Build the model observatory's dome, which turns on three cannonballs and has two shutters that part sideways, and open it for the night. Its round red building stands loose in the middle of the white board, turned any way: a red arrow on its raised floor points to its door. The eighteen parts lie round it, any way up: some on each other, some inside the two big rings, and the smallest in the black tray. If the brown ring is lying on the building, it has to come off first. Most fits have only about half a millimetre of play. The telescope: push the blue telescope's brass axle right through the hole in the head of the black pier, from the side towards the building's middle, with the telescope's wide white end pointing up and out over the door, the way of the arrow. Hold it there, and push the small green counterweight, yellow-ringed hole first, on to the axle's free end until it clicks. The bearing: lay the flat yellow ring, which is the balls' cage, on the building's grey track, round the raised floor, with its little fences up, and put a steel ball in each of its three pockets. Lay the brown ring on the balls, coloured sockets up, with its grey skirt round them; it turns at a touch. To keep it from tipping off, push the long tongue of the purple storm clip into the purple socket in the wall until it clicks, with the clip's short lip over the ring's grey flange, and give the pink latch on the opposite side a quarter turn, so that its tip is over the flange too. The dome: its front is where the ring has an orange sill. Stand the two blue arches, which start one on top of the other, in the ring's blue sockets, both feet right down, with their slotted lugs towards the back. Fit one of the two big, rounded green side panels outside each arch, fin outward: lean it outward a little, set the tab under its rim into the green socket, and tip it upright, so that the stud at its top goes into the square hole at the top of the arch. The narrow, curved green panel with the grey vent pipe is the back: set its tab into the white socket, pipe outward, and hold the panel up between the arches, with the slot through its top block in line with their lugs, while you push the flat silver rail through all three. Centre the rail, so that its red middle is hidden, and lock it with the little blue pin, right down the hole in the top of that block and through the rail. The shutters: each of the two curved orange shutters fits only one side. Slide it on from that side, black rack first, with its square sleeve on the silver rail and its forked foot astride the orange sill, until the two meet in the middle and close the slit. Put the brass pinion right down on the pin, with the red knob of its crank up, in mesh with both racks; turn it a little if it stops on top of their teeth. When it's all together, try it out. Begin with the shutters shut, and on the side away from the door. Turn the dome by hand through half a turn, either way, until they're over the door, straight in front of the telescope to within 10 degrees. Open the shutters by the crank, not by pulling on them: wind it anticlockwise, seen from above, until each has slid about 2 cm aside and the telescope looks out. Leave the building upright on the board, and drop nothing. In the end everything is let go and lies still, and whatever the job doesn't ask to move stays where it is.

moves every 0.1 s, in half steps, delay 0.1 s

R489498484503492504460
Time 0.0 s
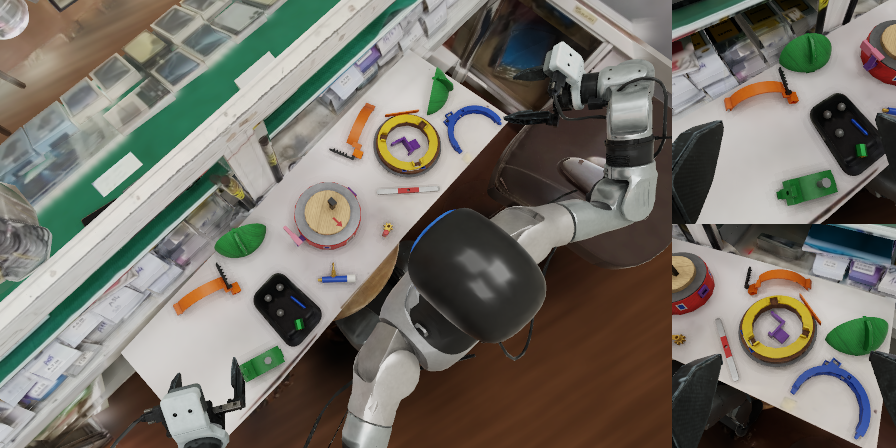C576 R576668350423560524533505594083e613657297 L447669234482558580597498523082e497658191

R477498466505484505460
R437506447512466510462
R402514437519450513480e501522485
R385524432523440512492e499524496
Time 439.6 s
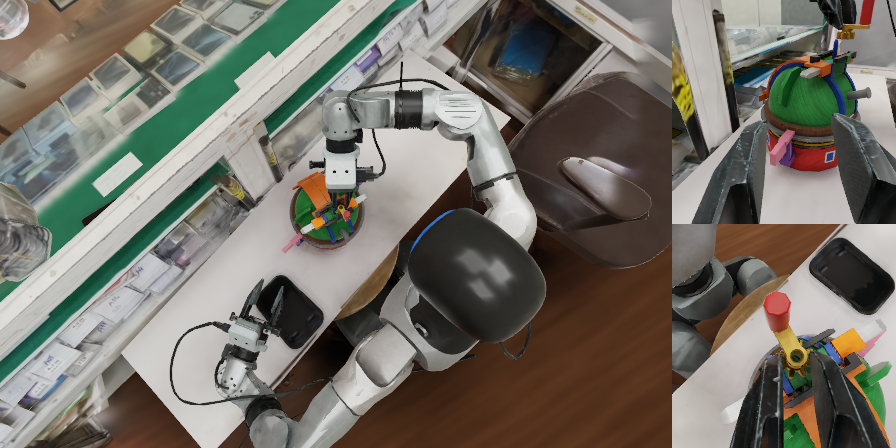C576 R500683301501571430400502500013e546646329 L468691269536495593593500464033e479666206

R490490502
R494492501
R496494501
hold
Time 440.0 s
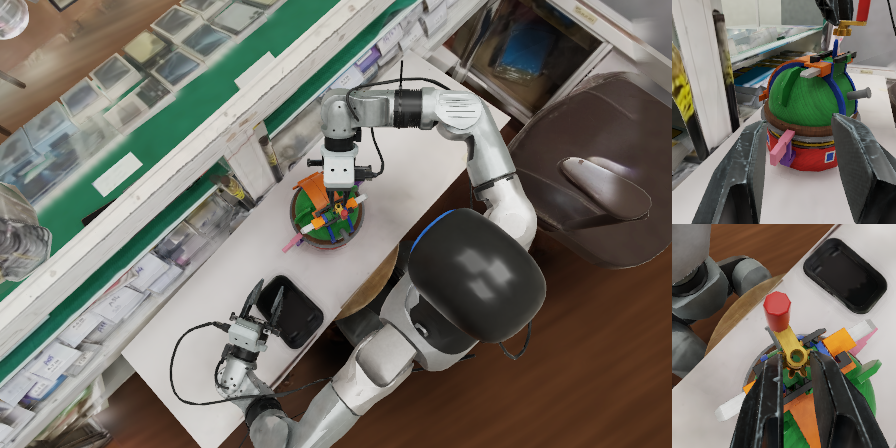C576 R498682301499572430400500501013e545645328 L468691269536495593593500464033e479666206

hold
hold
hold
R498504500500500498490
R494504501
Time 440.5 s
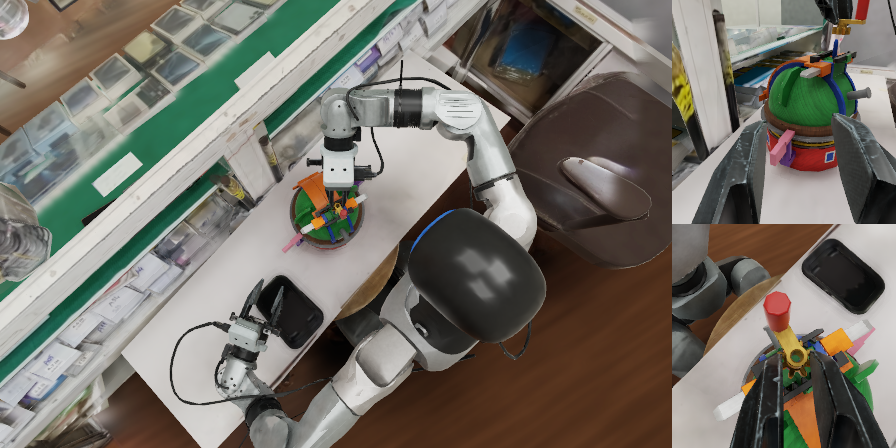C576 R498682301499572430400500501013e545645328 L468691269536495593593500464033e479666206

R492506502499502496490
R494504503
R498502502
hold
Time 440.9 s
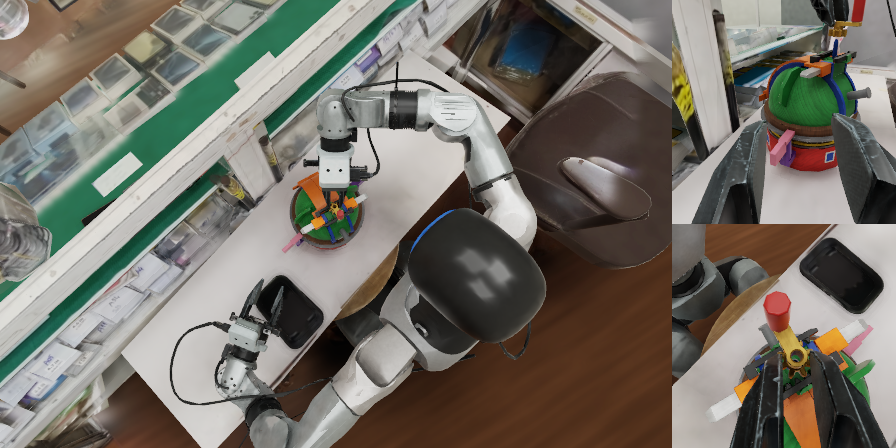C576 R497682301499572430400501502013e544646328 L468691269536495593593500464033e479666206

hold
hold
R502504502498500498490
R502504502
R502504502
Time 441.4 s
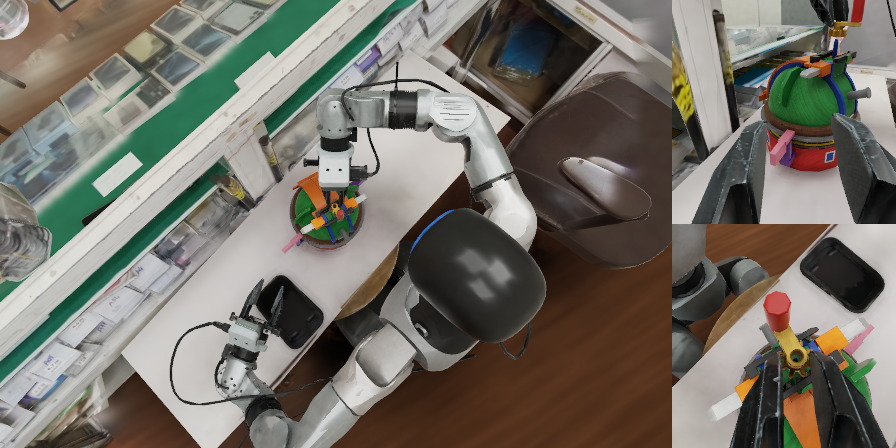C576 R497682301500571430400501502013e544646328 L468691269536495593593500464033e479666206

hold
hold
R500504500
R500504500
R500504500
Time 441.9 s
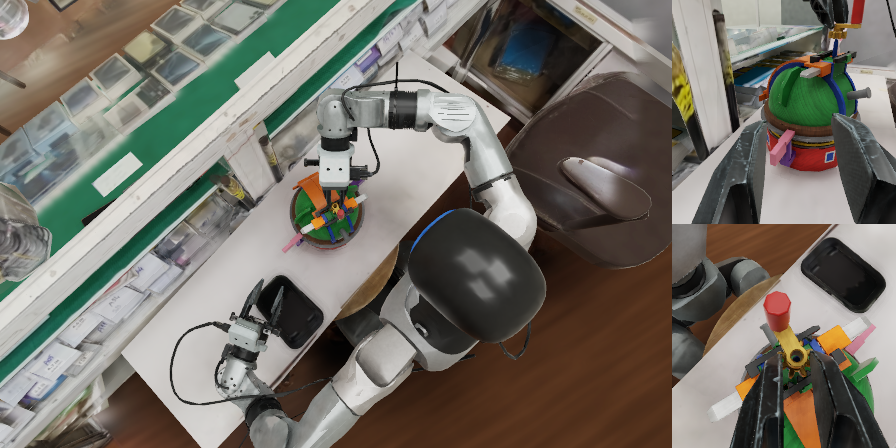C576 R497683302500571429400502502013e544646328 L468691269536495593593500464033e479666206

R500506500e493490495
R500506500e493490495
R500506500
R498510500
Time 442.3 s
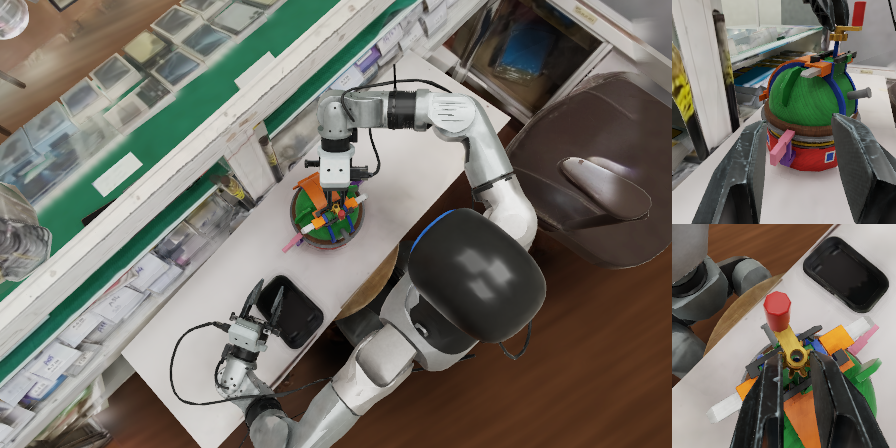C576 R498684301501571429400502501013e543645327 L468691269536495593593500464033e479666206

R498508500
R500508500
R500506502
R500504500
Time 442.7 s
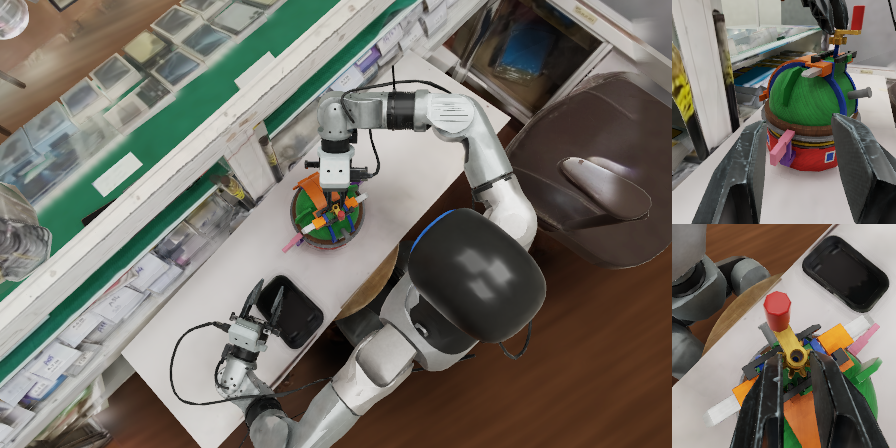C576 R497685301500571429400502502013e543646327 L468691269536495593593500464033e479666206

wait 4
R502504502
R502504502
R500504500
R500504500
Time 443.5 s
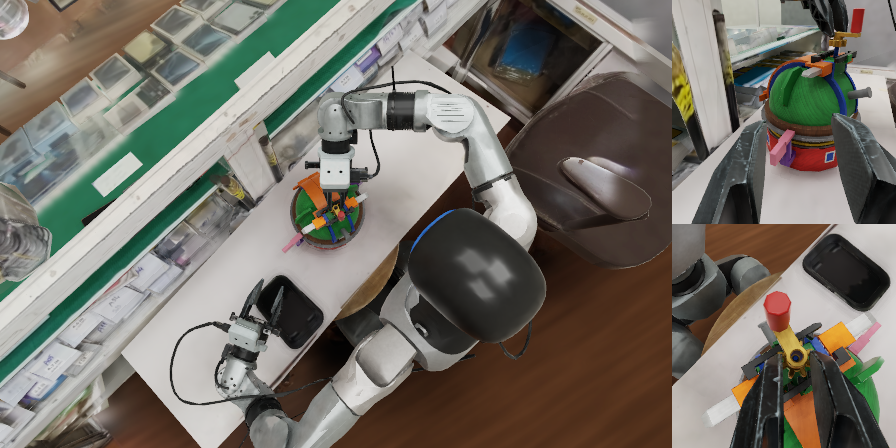C576 R497685301500571429400502502013e543646327 L468691269536495593593500464033e479666206

R500504500
R498506500
R500506500
R500508502e493494495
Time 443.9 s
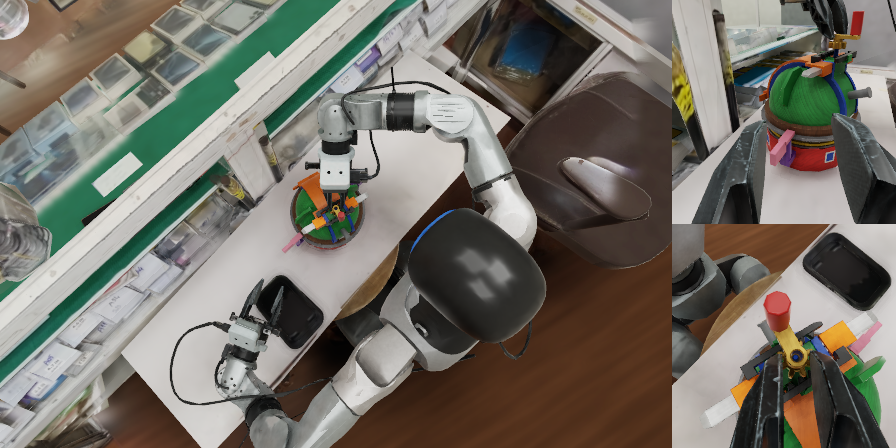C576 R497686301500571429400502502013e543646327 L468691269536495593593500464033e479666206

R500506502e493494495
hold
hold
hold
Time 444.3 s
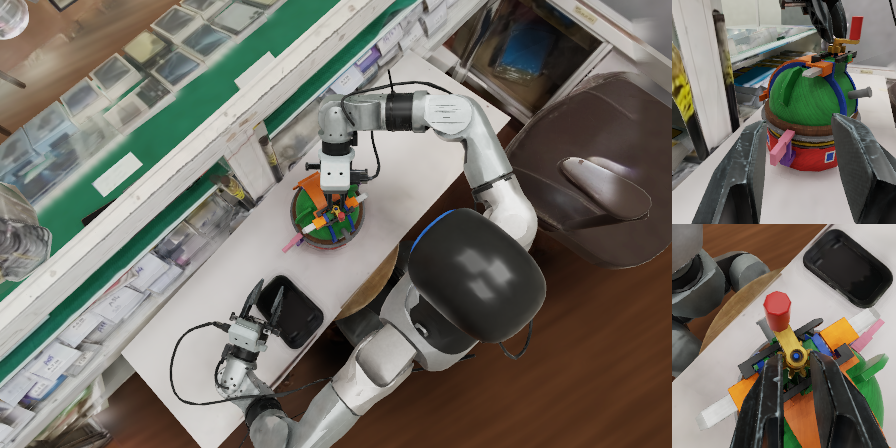C576 R497687302500571430400502502013e543645327 L468691269536495593593500464033e479666206

hold
hold
R500498500500496500490
R502500502
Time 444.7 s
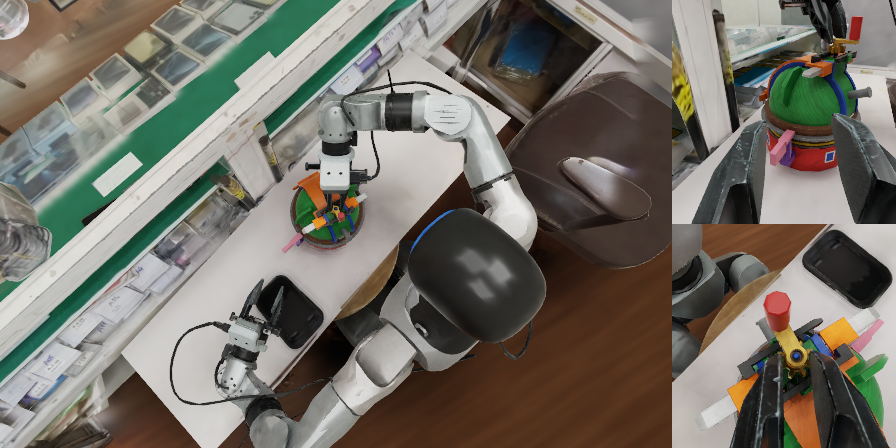C576 R497687301500571429400502502013e543645327 L468691269536495593593500464033e479666206

hold
hold
hold
R500502502
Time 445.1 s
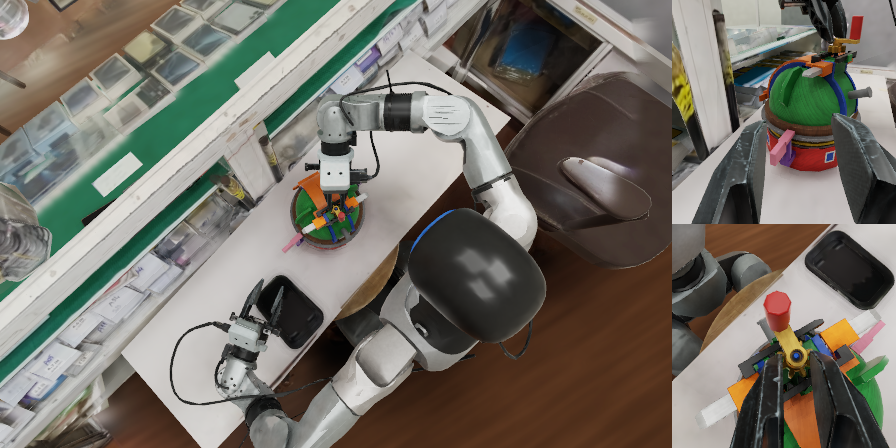C576 R498687302501571430400502500013e542646327 L468691269536495593593500464033e479666206

R500504502
R500506502
R500506500
R500506500e495492495
R502508500e495492495
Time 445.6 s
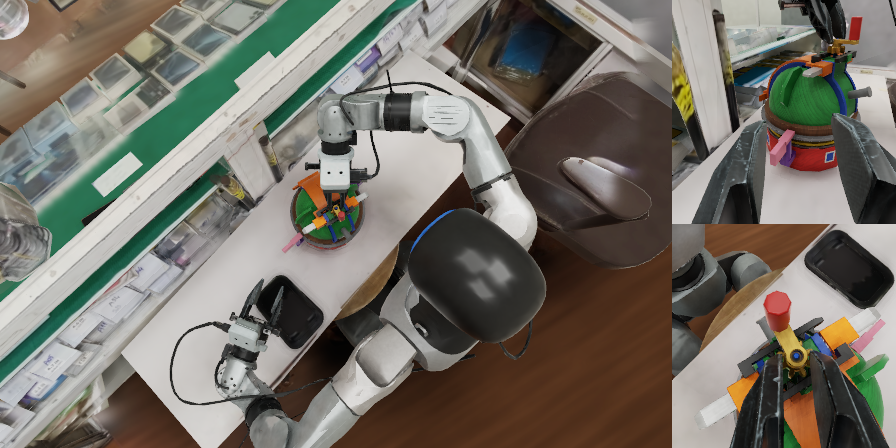C576 R498688302501571430400502500013e542646327 L468691269536495593593500464033e479666206

R502506500
R500506500
R500504498
hold
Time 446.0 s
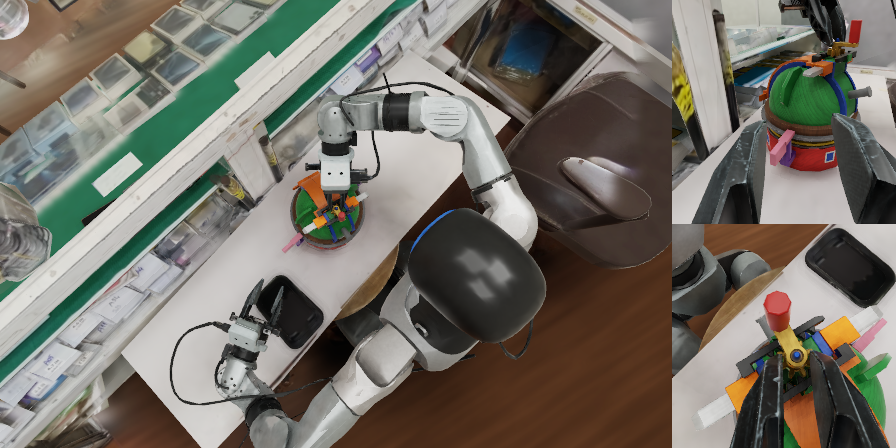C576 R498688302501571430400502500013e542645326 L468691269536495593593500464033e479666206

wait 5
R502500502500498500490
R502500502500498502490
R502502502
R503504504
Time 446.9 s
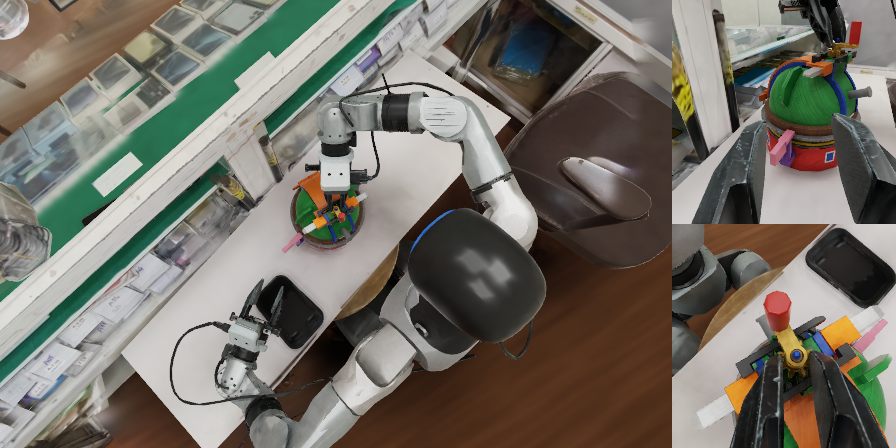C576 R498688302501571430400501499013e541645326 L468691269536495593593500464033e479666206

R503506504
R502506502
R503506504
R503508504
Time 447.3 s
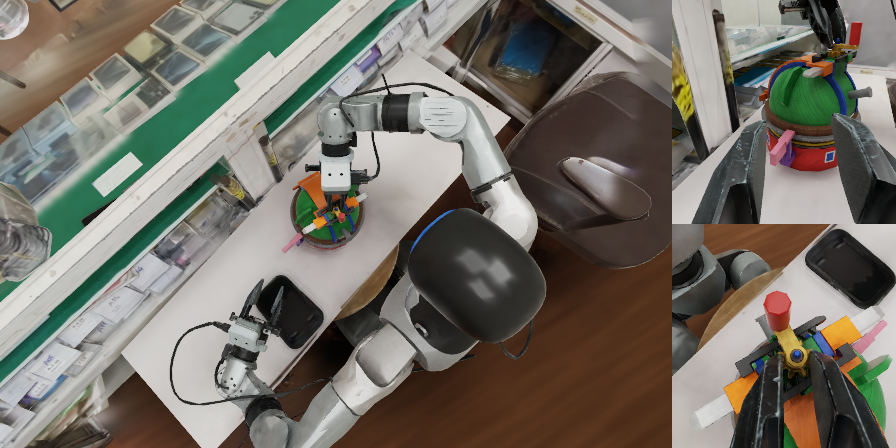C576 R498689302501571429400501499013e542645326 L468691269536495593593500464033e479666206

R503506504
R503504504
R503504504
R503504504
R503504504
R503504504
R502504502
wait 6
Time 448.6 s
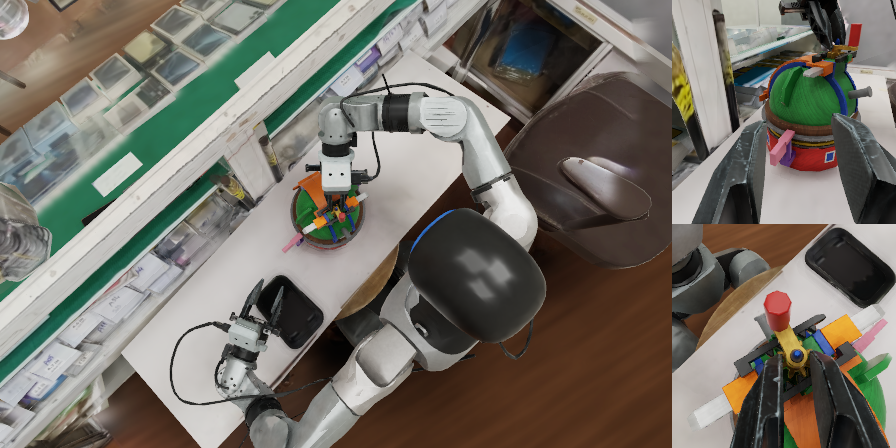C576 R498689302501571429400500499013e542645327 L468691269536495593593500464033e479666206

hold
R500502502500508500490
R500502502502518500490
R502502500502524498490
R502502498502526498490
R502502500502518498490
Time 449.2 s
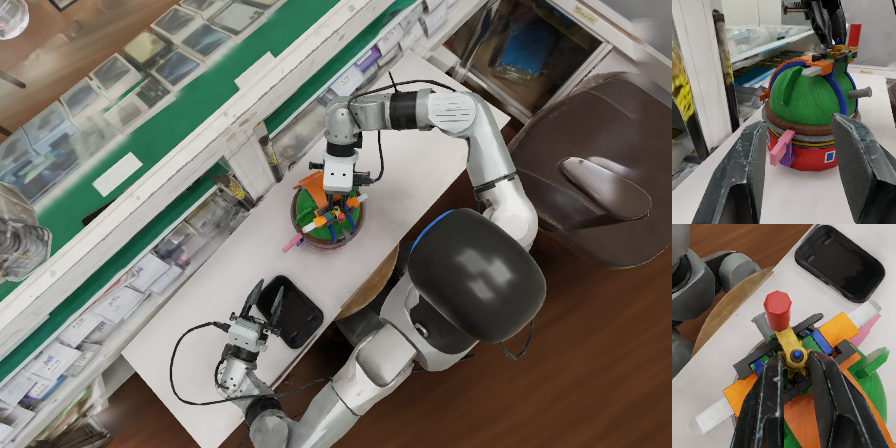C576 R498689302493571430400499509013e545644328 L468691269536495593593500464033e479666206

R502502500499508496490
hold
hold
hold
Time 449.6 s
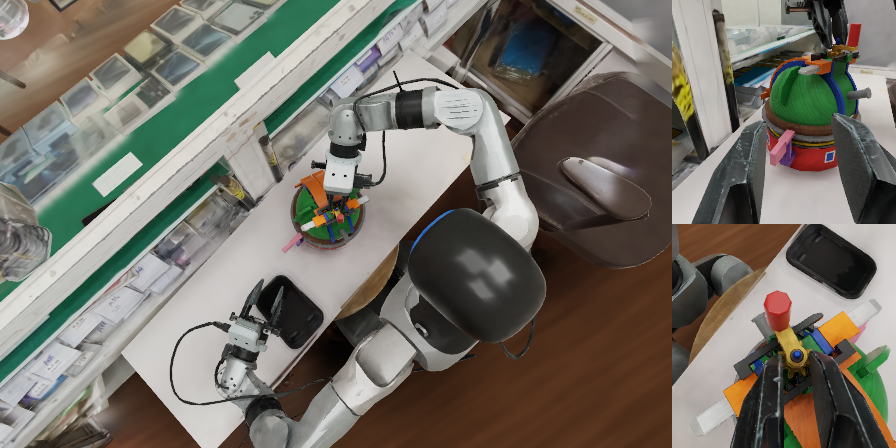C576 R497689302489571431401499514013e547642328 L468691269536495593593500464033e479666206

hold
hold
hold
hold
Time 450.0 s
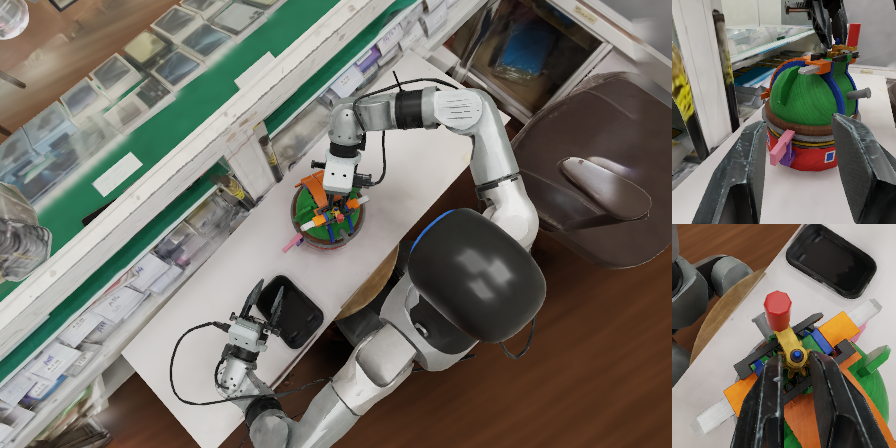C576 R497689302489571430401500515013e547642328 L468691269536495593593500464033e479666206

hold
R502502500500500500514
R502502500500500498509
R500500500500500500506
hold
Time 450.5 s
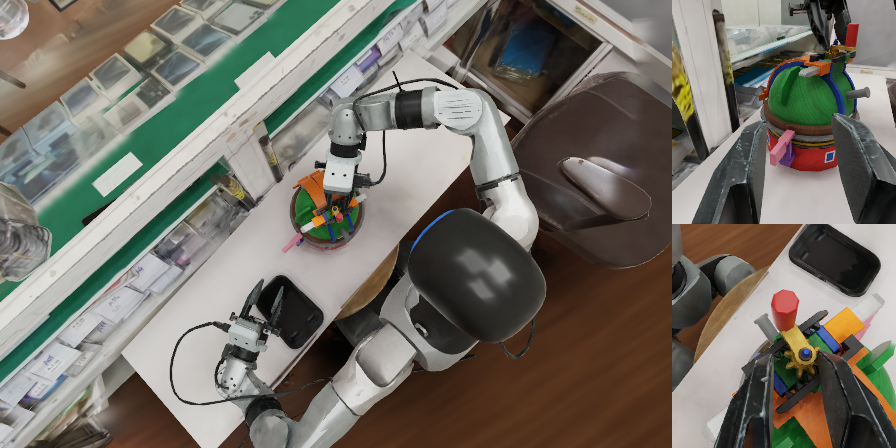C576 R498689302491571430401501515022e547642328 L468691269536495593593500464033e479666206

R498490502
R500482508
R501464516
R498448521
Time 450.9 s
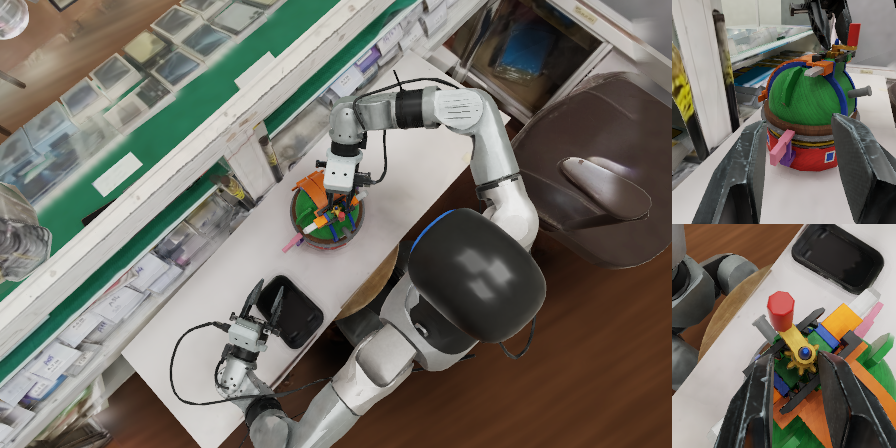C576 R499689303492572431401504515022e547642328 L468691269536495593593500464033e479666206

R492452512498500509500
R488466502498498511500
R489476496498498509500
R489478496498498509500
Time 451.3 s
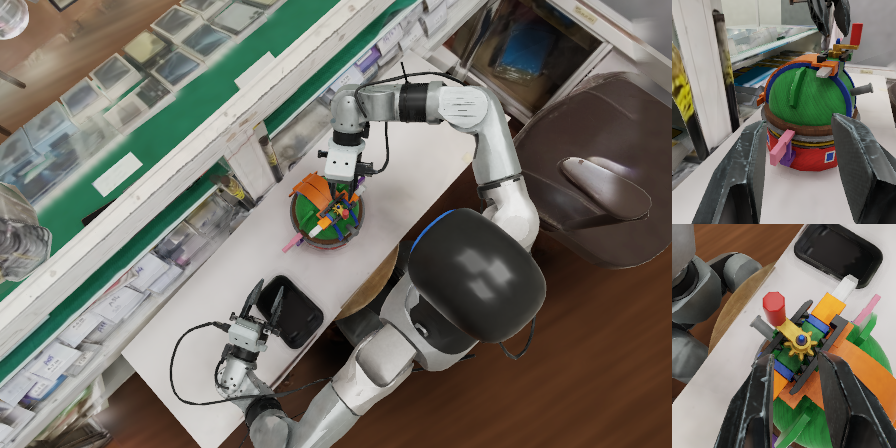C576 R500686306493572431401505516022e548641328 L468691269536495593593500464033e479666206

R489480494498498511500
R487480494498498511500
R491484496500498508500
R493490497
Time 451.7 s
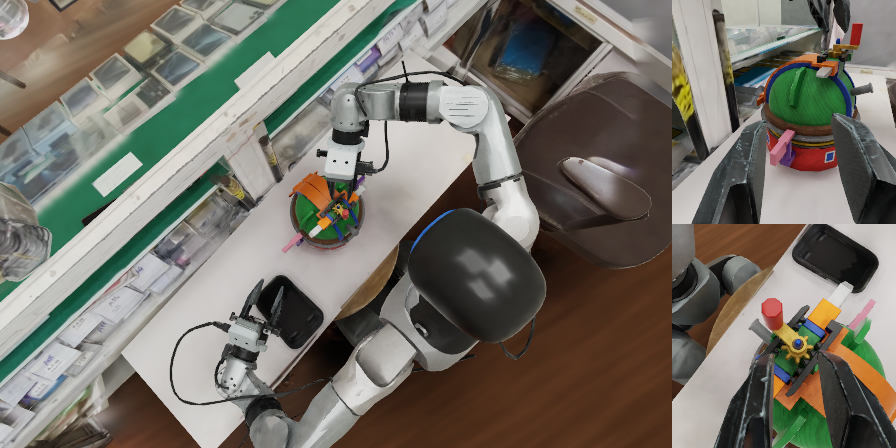C576 R499684305492571430401503515022e548640328 L468691269536495593593500464033e479666206

R498496498
hold
hold
hold
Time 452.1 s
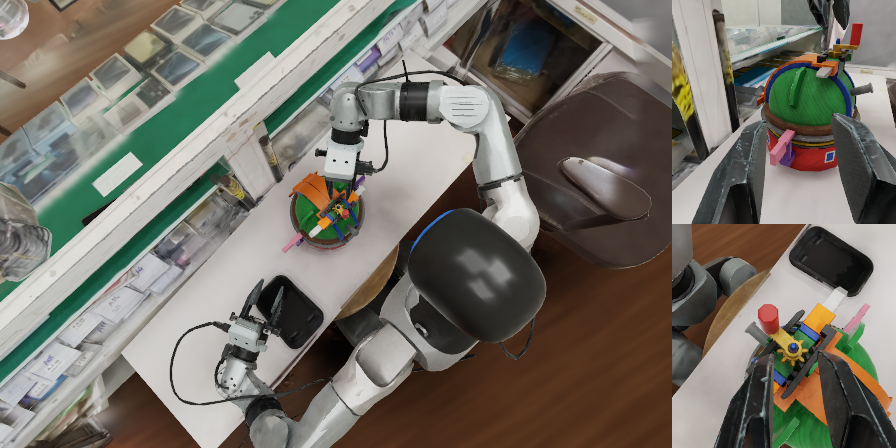C576 R499683305491571430401501515022e548640328 L468691269536495593593500464033e479666206

hold
R502490512511498502493
R505480526522494506493
R508482531541486512500
R512492530554480516500
R511502524563476520500
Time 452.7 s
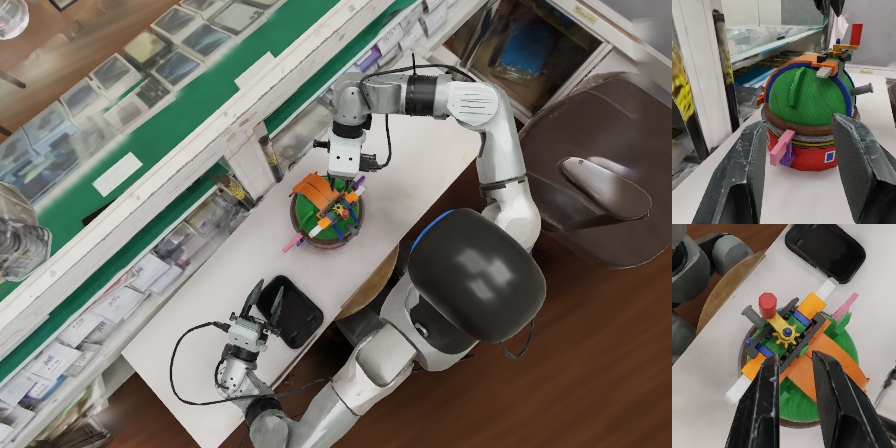C576 R499679309488581442401492509016e550635327 L468691269536495593593500464033e479666206

R512510520563474520500
R511514516561472523500
R509514515559470523500
R509514515558468526500
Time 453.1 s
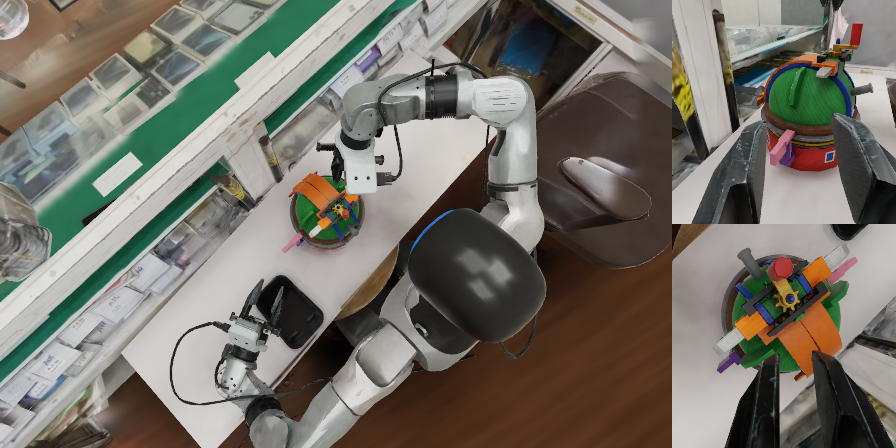C576 R500678311481594472404476487016e555628324 L468691269536495593593500464033e479666206

R507514515558466526500e531494500
R507514515556462526500e531502504
R502508512554458528500
R500504512554456526500
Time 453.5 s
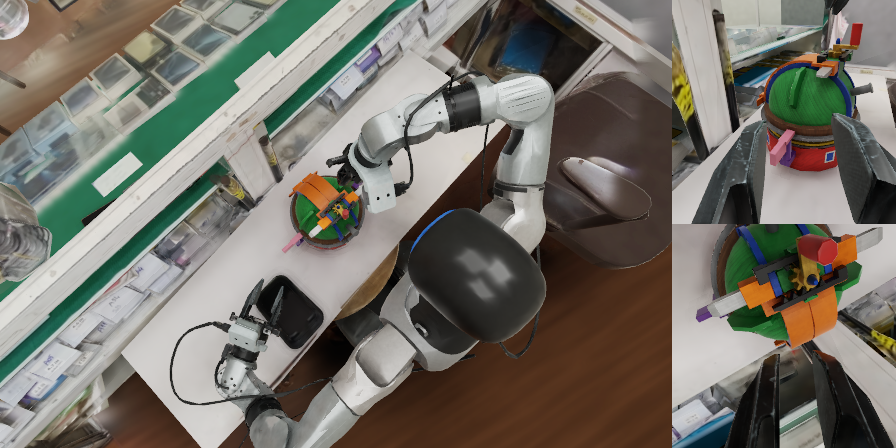C576 R501679313467595498414469458016e561625324 L468691269536495593593500464033e479666206

R500504510552454527500
R502506510549450523500
R504508511549448521500
R504506509548444517500
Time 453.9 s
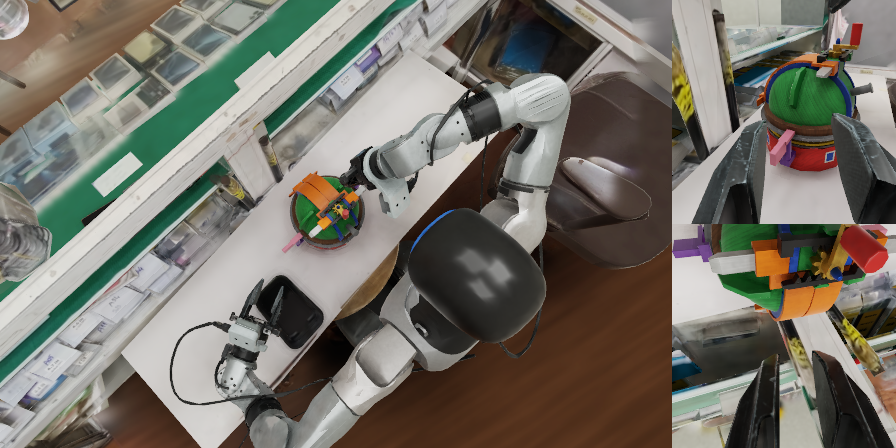C576 R501678314450586513436473428016e566626324 L468691269536495593593500464033e479666206

R503506507546442516500e527524511
R503510507545442510500e523524512
R503506506544438508500
R501502506543436502500
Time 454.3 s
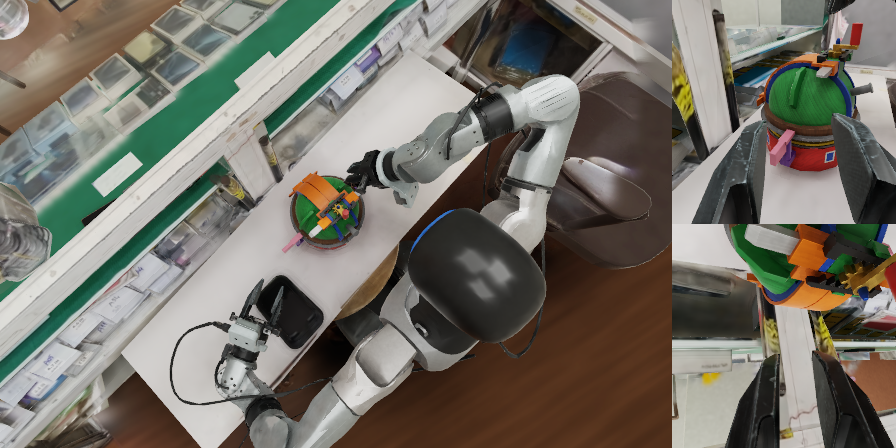C576 R502679315437577514466489406016e571628325 L468691269536495593593500464033e479666206

R506506509540436496500
R507508513539438489500
R505506517538440485500
R506508519536442475500
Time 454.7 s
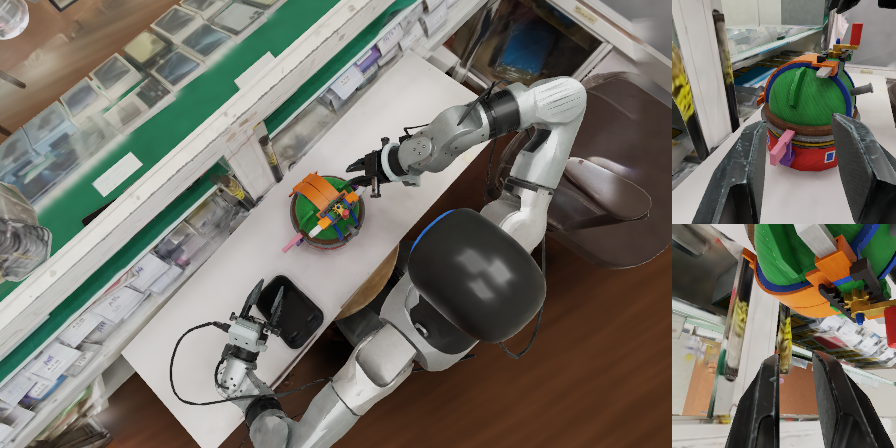C576 R503678315435576505505511401016e573628324 L468691269536495593593500464033e479666206

R508508521532444467500
R509510525529450460500e452494503
R509510527528454454500e441492501
R508516529522462447500
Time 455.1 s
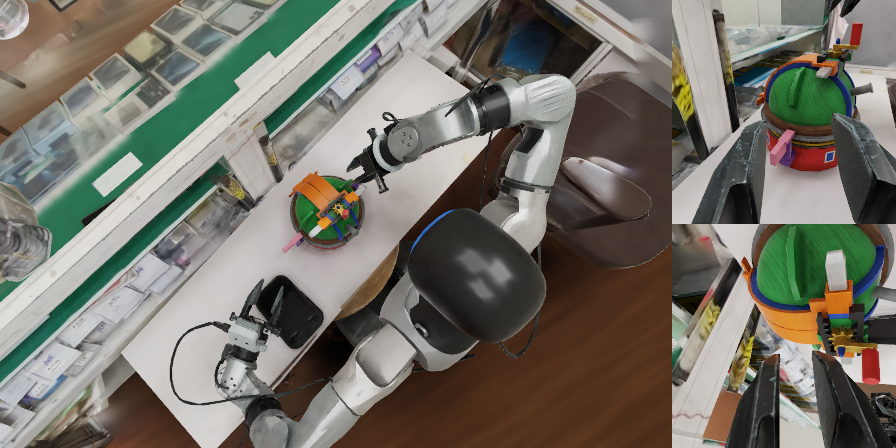C576 R505680316452587496544520412016e567626324 L468691269536495593593500464033e479666206

R506518533519470441500
R507536537516482444500
R508550539512490447500
R506560531509496464500
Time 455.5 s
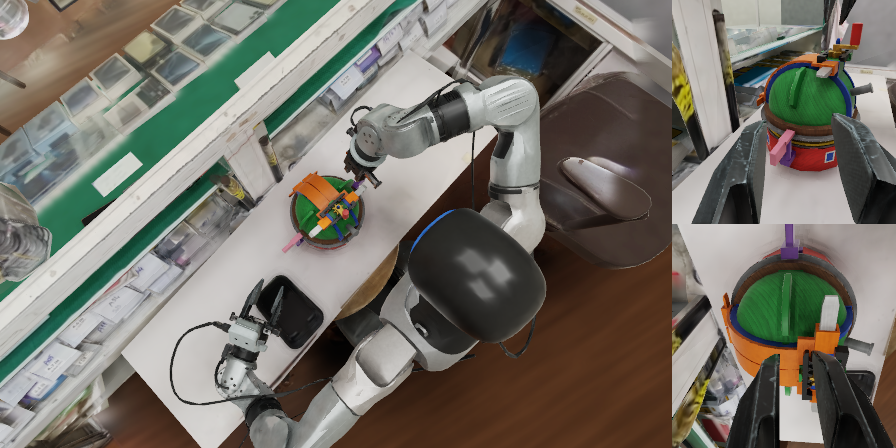C576 R506684318485599497565508425016e553625322 L468691269536495593593500464033e479666206

R505564527506500477500
R504552522504502489500
R499542518505500495500e478506492
R499524515506500499500e486496489
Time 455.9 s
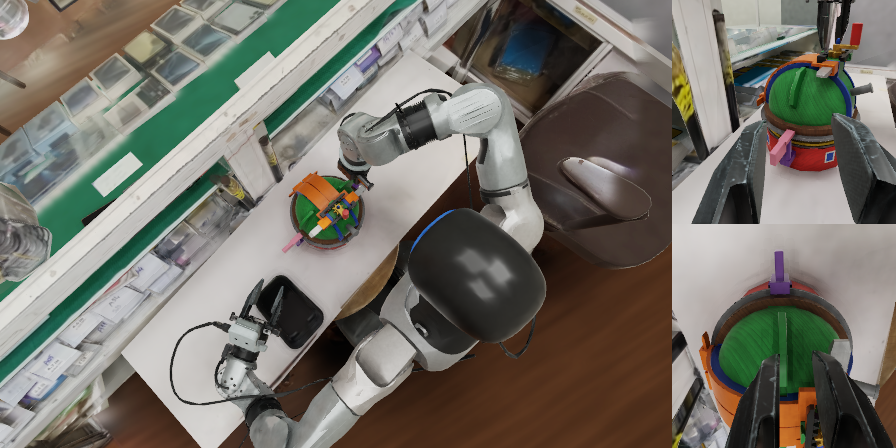C576 R507694320499600499567499426016e545627321 L468691269536495593593500464033e479666206

R500514510
R502508512
R500506512
R500504510
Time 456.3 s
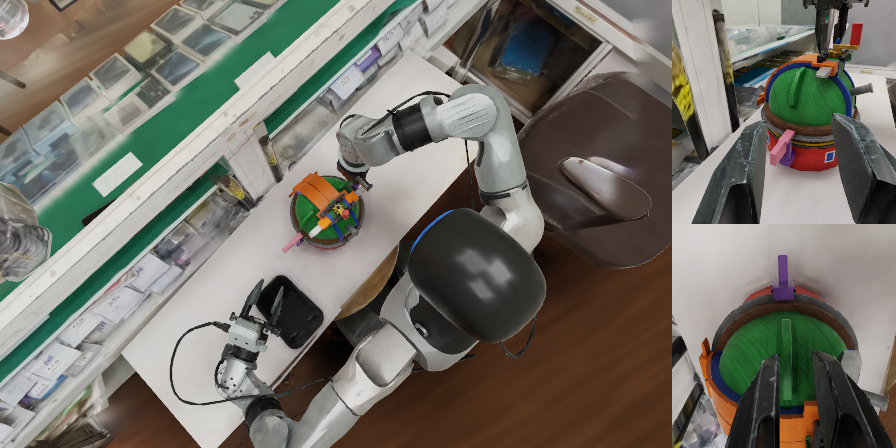C576 R506696320500600499567499426016e544627319 L468691269536495593593500464033e479666206

R500504510
R502504508
R501502506
R501502504
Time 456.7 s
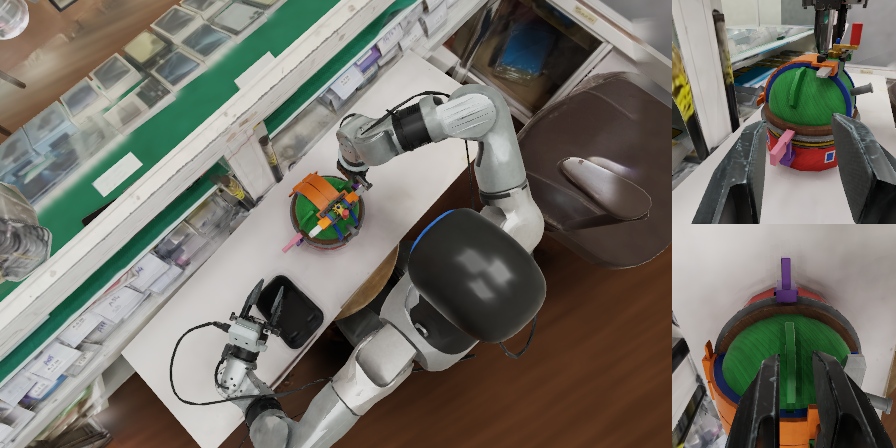C576 R506696321500600500567500426016e543627319 L468691269536495593593500464033e479666206

hold
hold
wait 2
R500512500
R500522500498498500500
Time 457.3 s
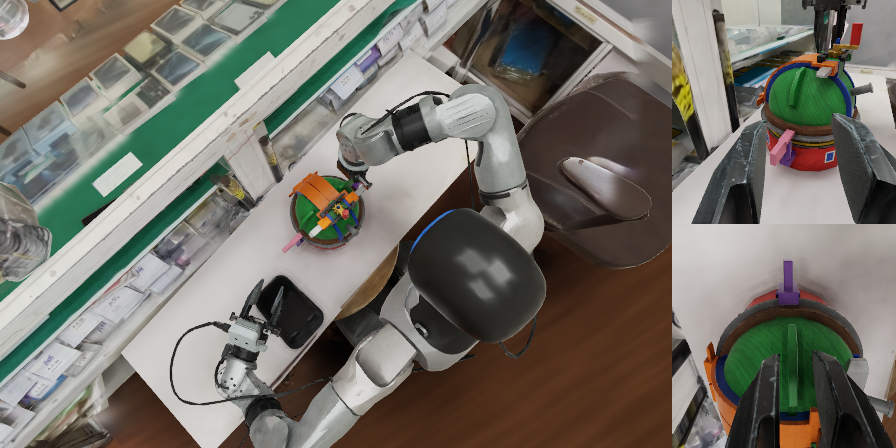C576 R507696321500600500567500426016e543627320 L468691269536495593593500464033e479666206

R498526500
R496520501
R496514501501500504500e491490487
R498510500e491486483
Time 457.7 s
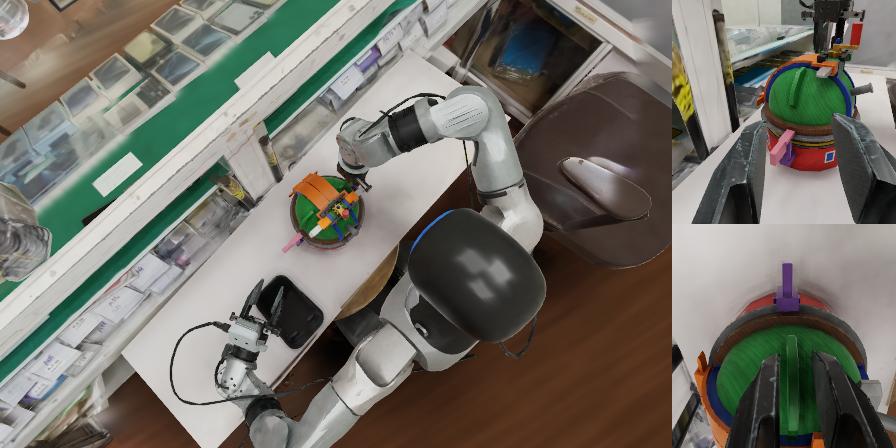C576 R506701322500600500568500427016e542629320 L468691269536495593593500464033e479666206

R502510498
R504514499
R502514498
R502514498
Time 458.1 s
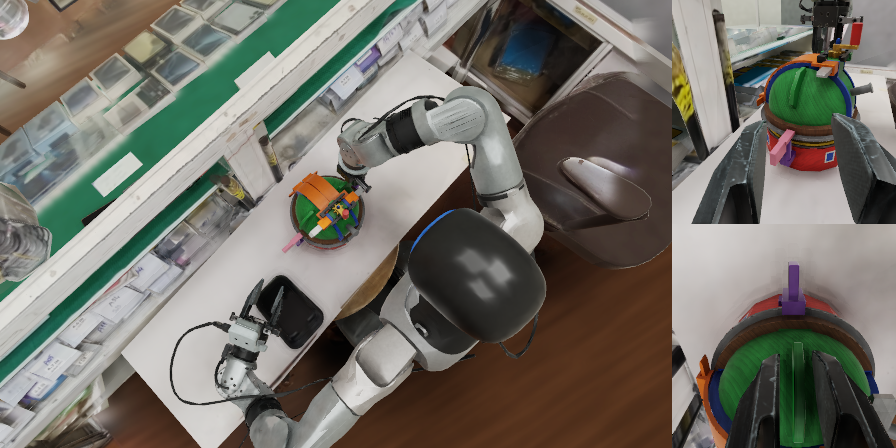C576 R506702322498600500568501427016e541628319 L468691269536495593593500464033e479666206

R500508498e490492488
Re491490485
hold
hold
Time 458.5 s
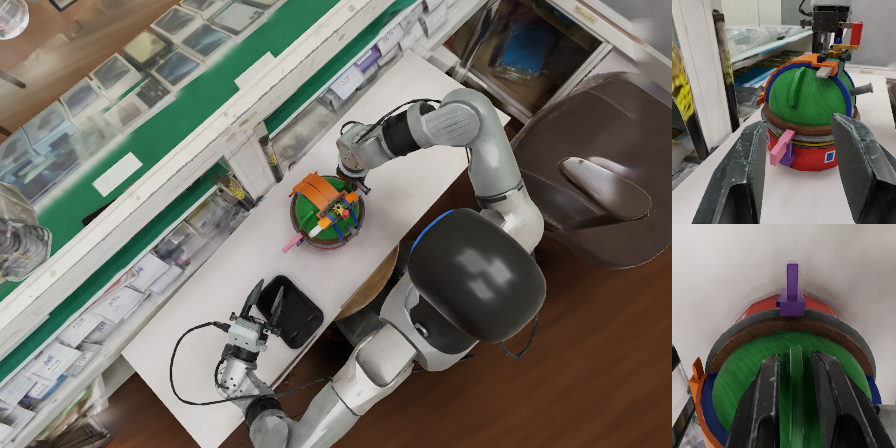C576 R506704321499600500569501427016e540627317 L468691269536495593593500464033e479666206

hold
R500498500500500500493
R500498500500500500493
hold
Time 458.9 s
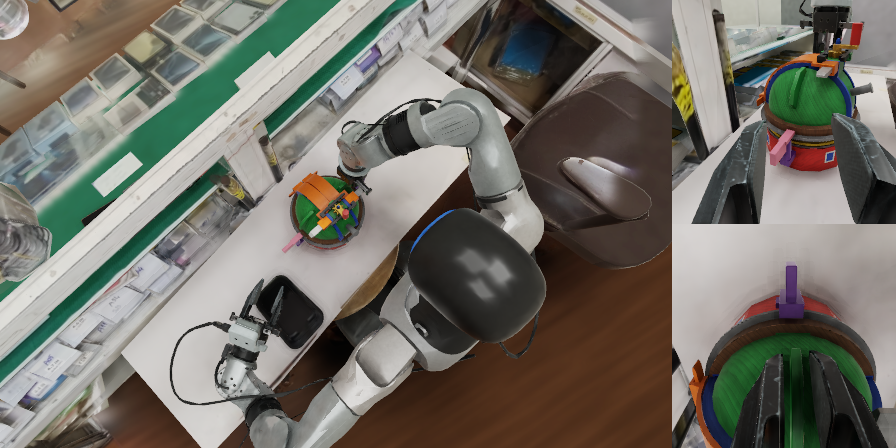C576 R506704322499600500568501427011e540627317 L468691269536495593593500464033e479666206

hold
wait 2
R507500493498516500500
R511500486498534500500
R516500477498544498500
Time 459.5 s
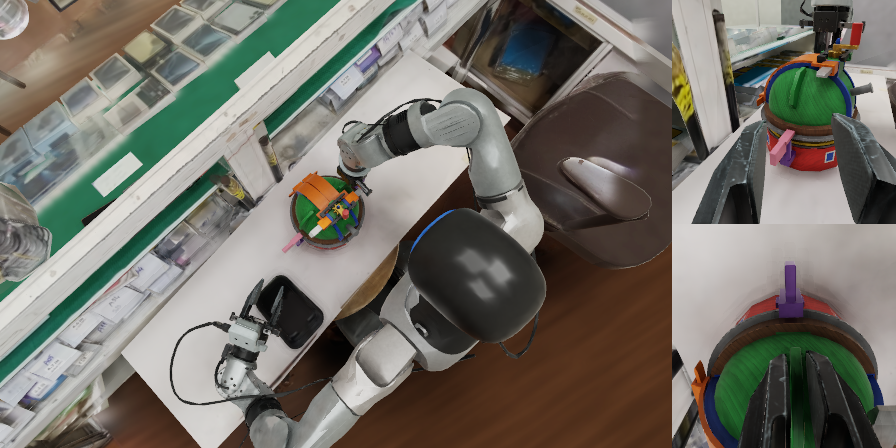C576 R506704321498600500564501423009e540627317 L468691269536495593593500464033e479666206

R519500472498548498500
R518500468497548496500
R518500466495548497500
R516500466495548497500
